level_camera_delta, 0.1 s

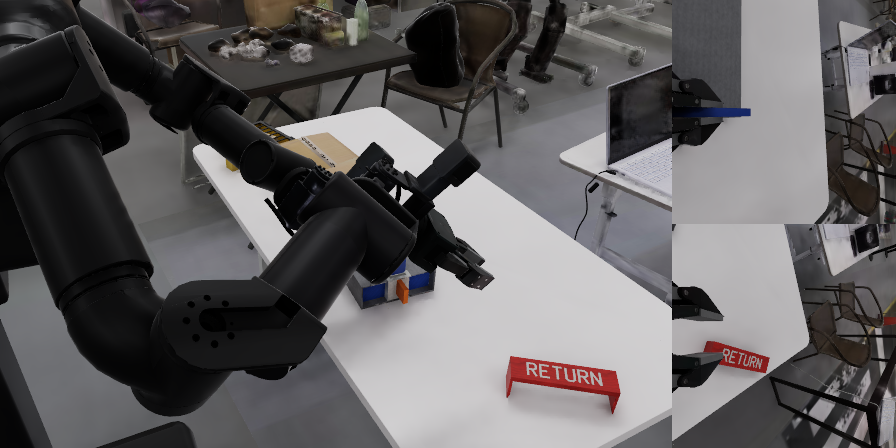R 196 545 690, 76 64 8, 11 -1 -99, 32. L 102 638 879, 72 64 27, 35 0 -94, 9. Camera 761, 0 56 83, 100 0 0

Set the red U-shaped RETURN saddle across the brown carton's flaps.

R500500500500500500499 L500504501500500500491
